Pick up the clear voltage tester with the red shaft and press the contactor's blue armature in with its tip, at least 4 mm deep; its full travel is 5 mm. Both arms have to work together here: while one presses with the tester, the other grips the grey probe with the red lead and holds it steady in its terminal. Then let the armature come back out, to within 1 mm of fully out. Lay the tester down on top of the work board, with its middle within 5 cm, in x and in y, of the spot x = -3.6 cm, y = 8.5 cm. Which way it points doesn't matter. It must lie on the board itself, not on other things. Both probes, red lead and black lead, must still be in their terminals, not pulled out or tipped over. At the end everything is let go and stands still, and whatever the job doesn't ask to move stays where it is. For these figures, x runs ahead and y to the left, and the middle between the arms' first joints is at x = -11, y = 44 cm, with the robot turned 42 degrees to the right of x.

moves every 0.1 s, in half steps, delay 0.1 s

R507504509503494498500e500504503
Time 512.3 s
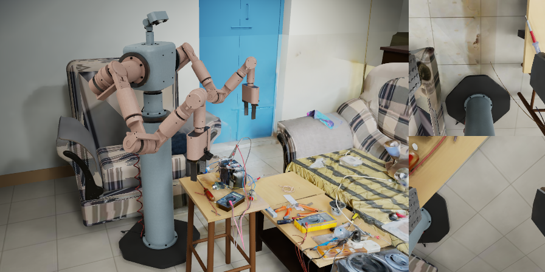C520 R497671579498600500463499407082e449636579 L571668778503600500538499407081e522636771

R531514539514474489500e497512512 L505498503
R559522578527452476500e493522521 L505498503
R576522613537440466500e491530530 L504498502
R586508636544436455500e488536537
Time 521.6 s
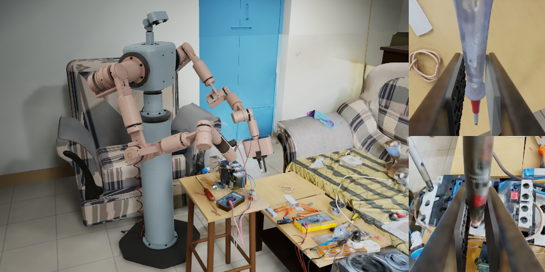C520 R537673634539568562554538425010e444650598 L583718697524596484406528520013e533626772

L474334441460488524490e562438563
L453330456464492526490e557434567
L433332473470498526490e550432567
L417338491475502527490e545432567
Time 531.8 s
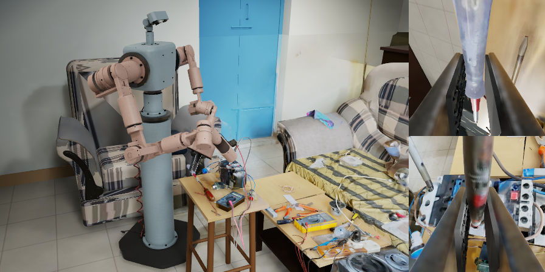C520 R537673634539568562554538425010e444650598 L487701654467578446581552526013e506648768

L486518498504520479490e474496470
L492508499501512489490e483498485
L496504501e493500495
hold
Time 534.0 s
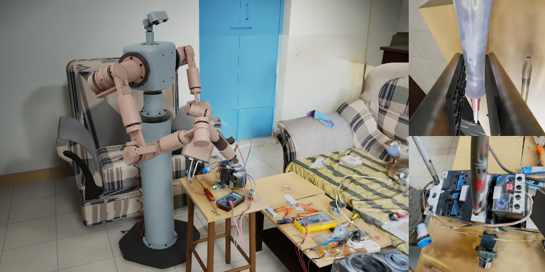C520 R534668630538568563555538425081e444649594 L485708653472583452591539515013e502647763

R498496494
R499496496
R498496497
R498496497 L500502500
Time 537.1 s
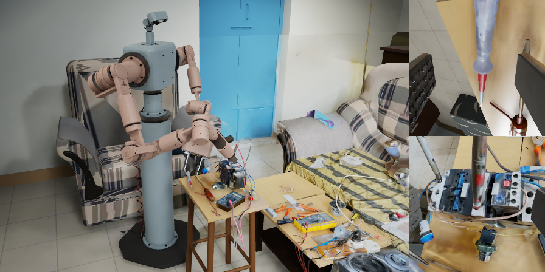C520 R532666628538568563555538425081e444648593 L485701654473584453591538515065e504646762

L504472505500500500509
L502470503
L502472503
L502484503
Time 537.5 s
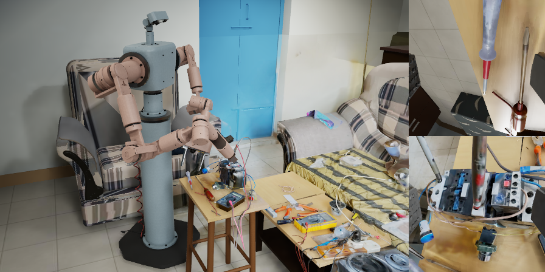C520 R532666628538568563555538425081e444648593 L486696655472584453591538515081e505645762

L501494502
hold
hold
hold
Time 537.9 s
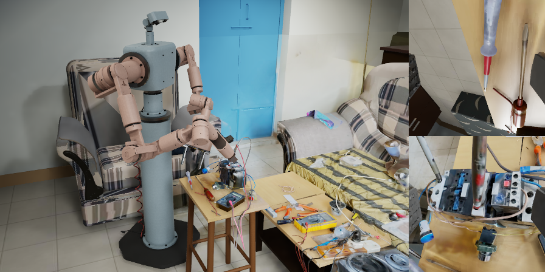C520 R532666628538568563555538425081e444648593 L486694656473584453591538515081e506645762

hold
hold
hold
hold
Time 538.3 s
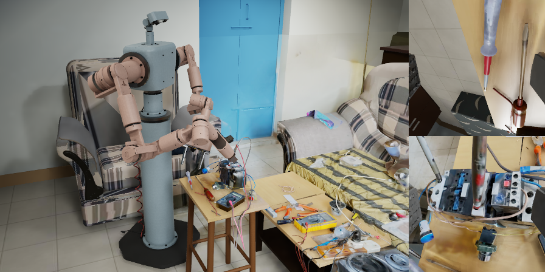C520 R532666628538568563555538425081e444648593 L486694656472584453591538515081e506645762

hold
hold
hold
hold
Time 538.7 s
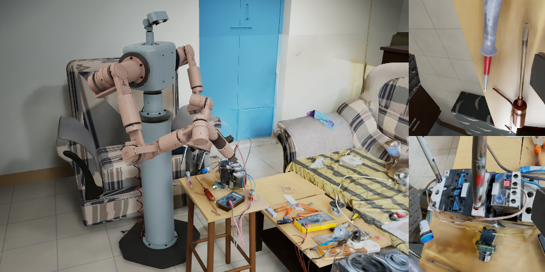C520 R532666627538568563555538425081e444648593 L486694656472584453591538515081e506645762

hold
hold
hold
hold
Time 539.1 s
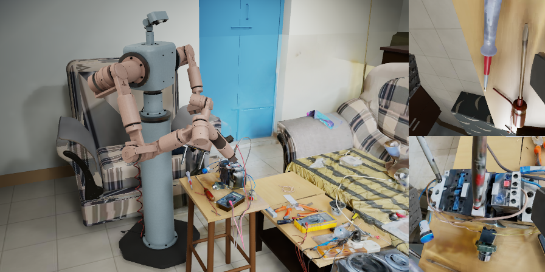C520 R532666627538568563555538425081e444648593 L486694656472584453591538515081e506645762

done
